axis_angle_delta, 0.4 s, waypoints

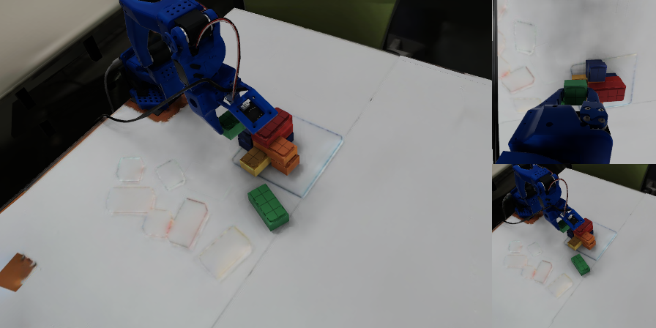R 203 -47 94, 11 -1 -99, 13 99 1, 30. Camera 515 -321 536, -44 41 -80, 78 62 -11

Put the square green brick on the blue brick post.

position: -0.6 3.1 0.0; rotation: 0.20 0.08 0.98 2.4; gripper: 0.0
